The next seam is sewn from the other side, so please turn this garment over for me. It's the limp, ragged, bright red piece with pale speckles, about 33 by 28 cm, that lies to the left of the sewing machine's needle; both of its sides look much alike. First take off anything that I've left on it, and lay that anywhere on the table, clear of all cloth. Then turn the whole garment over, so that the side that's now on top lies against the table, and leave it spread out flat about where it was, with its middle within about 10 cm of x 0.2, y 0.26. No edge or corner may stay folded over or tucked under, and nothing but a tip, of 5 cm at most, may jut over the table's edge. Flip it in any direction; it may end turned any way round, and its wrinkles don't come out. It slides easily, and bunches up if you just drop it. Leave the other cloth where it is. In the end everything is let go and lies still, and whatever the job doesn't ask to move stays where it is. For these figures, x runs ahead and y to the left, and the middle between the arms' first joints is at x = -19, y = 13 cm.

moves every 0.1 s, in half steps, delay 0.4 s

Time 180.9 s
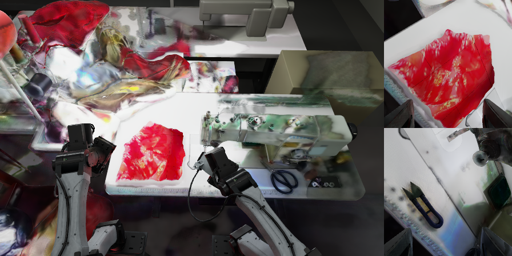C556 R529704338504583556550450570059 L425686346500583556549451572059

R498482496 L502490498
R498480498 L502490500
R496480498504496502500 L502490500
R498484498 L500492500
R498490498
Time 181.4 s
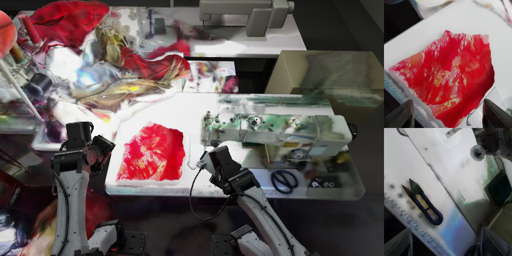C556 R530703338504583555551451570059 L425685346500583556550452572059

hold
hold
hold
hold
hold
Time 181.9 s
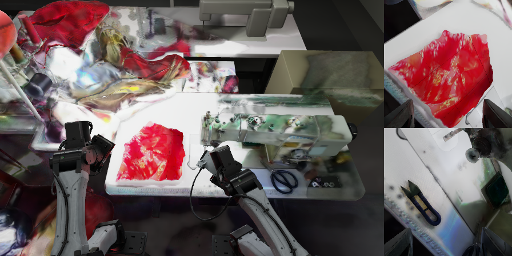C556 R530701338503582557551450570059 L425684346501583556550451571059

hold
hold
hold
hold
hold
